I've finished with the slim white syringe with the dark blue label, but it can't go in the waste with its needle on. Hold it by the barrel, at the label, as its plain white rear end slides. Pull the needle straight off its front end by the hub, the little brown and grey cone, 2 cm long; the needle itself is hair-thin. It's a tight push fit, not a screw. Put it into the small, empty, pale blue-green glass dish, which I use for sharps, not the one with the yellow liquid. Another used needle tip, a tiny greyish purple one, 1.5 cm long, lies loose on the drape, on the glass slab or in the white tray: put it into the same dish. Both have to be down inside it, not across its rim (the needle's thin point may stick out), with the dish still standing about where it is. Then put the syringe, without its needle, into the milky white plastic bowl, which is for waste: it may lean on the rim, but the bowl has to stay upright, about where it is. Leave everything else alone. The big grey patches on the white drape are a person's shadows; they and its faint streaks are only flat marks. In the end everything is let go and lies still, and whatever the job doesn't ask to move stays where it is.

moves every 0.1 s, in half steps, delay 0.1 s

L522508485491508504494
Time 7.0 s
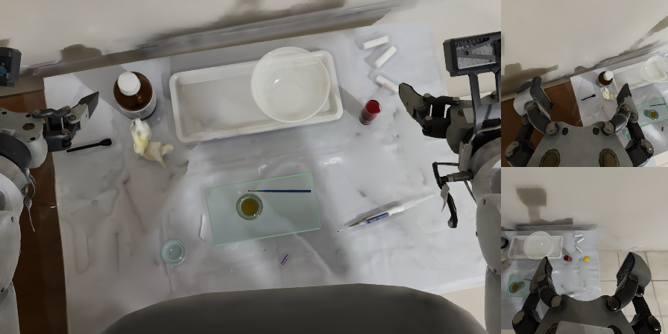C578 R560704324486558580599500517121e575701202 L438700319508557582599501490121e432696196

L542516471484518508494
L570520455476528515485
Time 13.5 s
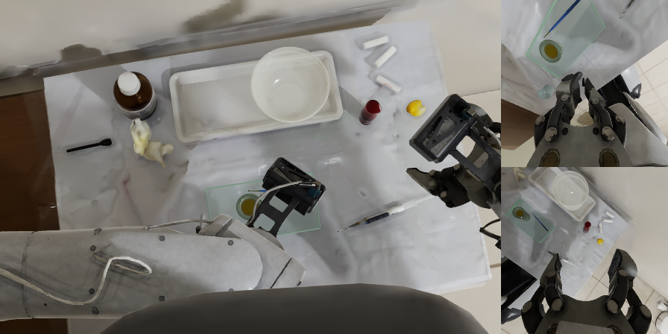C578 R556713306455573552566487574090e598692199 L504733271508599514583502444004e419667257

R499536451490446479483e595428533 L448488510
R499544451489446477488 L447492506
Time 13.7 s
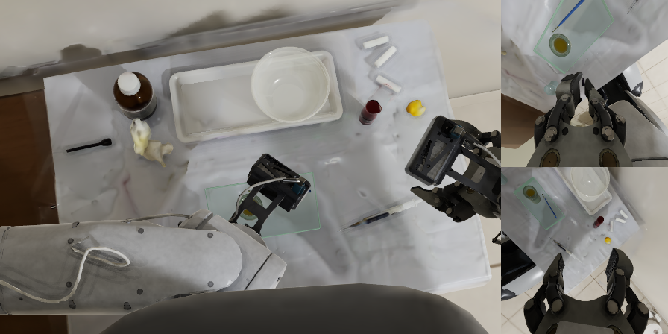C578 R555717299450578538545486588078e608686201 L498731272508599514582501443004e413663258

R495548460489446477483 L450496505502502499498
R488550471489446479489e535458570 L450498505
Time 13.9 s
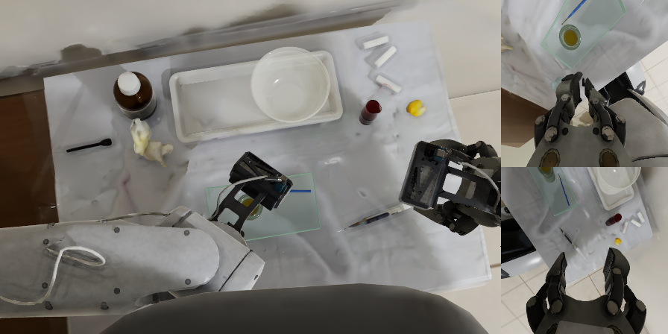C578 R554720295450582528531487594070e614681204 L494731272507599514582502443004e409662256

R488546483490454483484e546438583 L449500500
R494540490493460484489 L448500502
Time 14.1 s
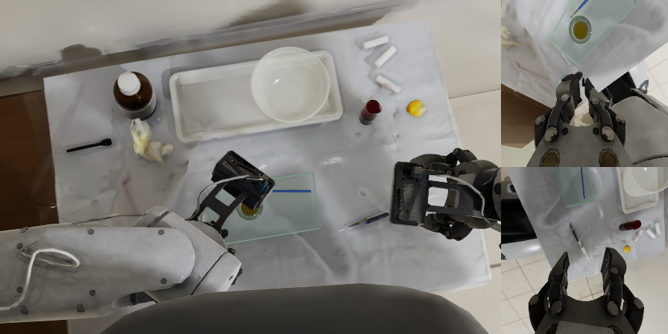C578 R551726291452587512507490599059e618676213 L487730272508599515582502442004e403660253

R503534497495466485483 L450502503500502500498e455476475
R502530500495472485488 L450504503e456476475
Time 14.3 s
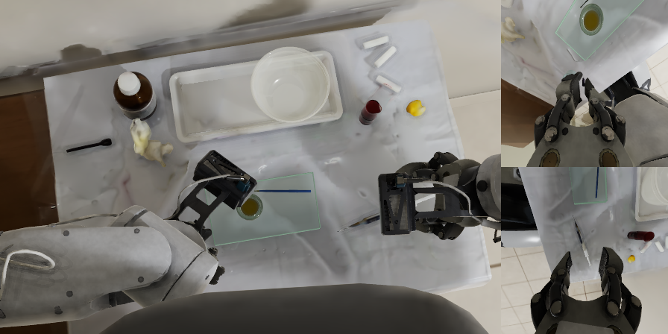C578 R550730289455589504493492599050e622669221 L482731272508599514581502442004e399659250

R503526503497474487483 L456506504
R498522501496474489489e501438574 L463508502
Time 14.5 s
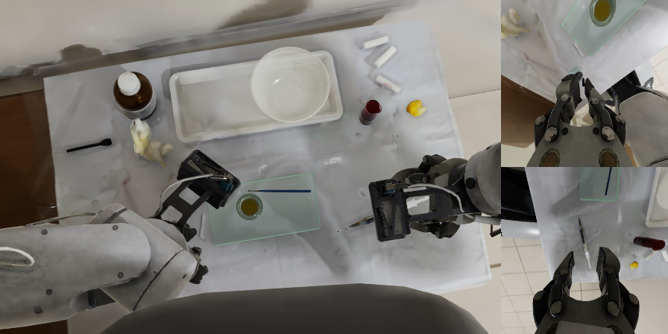C578 R549734289458591497483495598040e623663229 L477731273508599514581502441004e395656248

R503520503496478489486 L476508498
R501516506498480491491 L484506500
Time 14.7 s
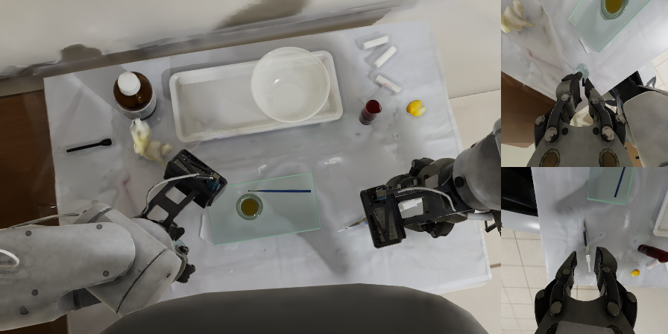C578 R549736288462592492474498597031e623657235 L474732273508599514581502441004e392656246

R497510505499486494492 L494502501
R499506504501490494500
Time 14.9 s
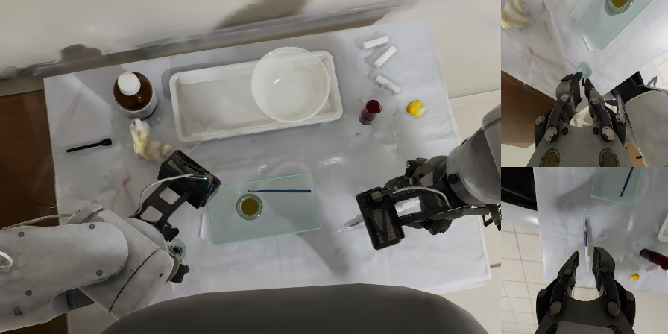C578 R549738288465593489468499595024e622654240 L472732273508599514581502441004e391655245

R500504502
hold
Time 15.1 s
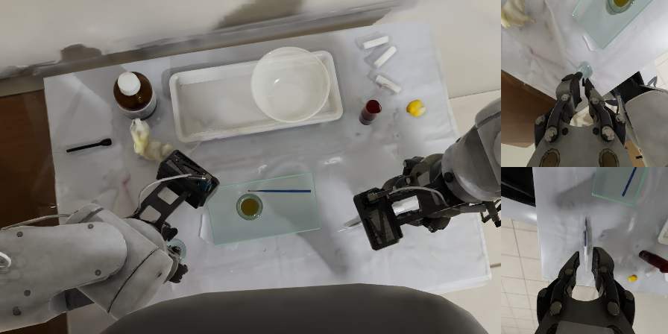C578 R549738289466594489466499594022e622652242 L472732273508599514581502441004e391655245

hold
hold
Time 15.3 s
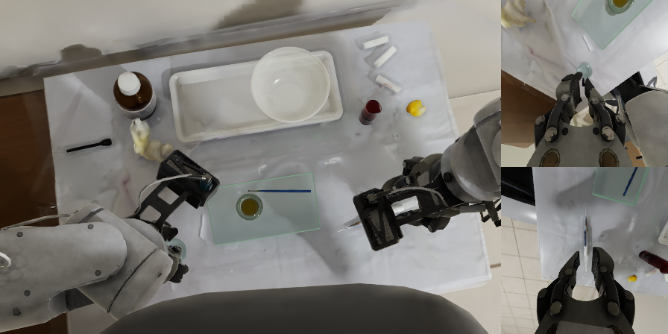C578 R549739289467594489466499594022e622652242 L472732273508599514581502441004e391655245

hold
R494512499 L501510502
R489526495 L501520504
R485532492 L501526504
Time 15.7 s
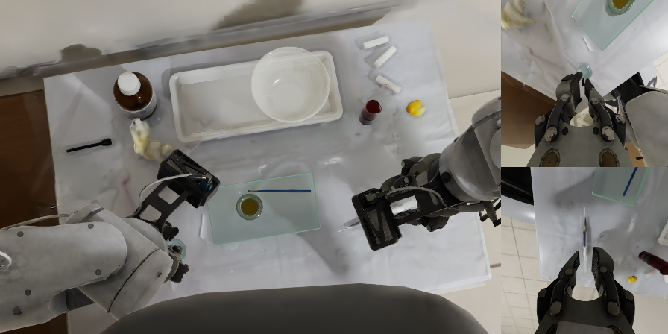C578 R548740289467594489465499594022e621653243 L472733273509599515581502442004e391656245

R486532491498498501500e489498520 L501526502
R489528493e489490522 L502520500
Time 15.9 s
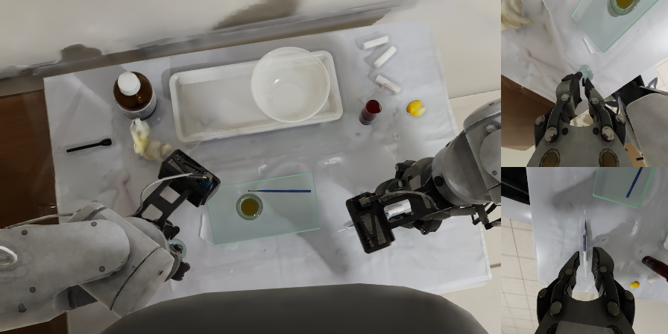C578 R547742288467594489465499594022e620654243 L473735274509599515581502442004e392656245

R494522499 L502516500
R496512501500500498492 L502510500
